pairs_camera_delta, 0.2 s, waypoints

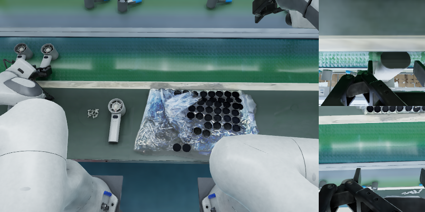R 278 -206 523, 0 11 99, -100 -5 0, 88. L -520 -170 962, 4 -42 91, -100 -3 3, 64. Camera 717, -1 -56 -83

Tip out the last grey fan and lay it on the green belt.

L: position x=+2 y=+0 z=-4 rotation rx=-0.6 ry=+0.2 rz=+0.1 grip=-1
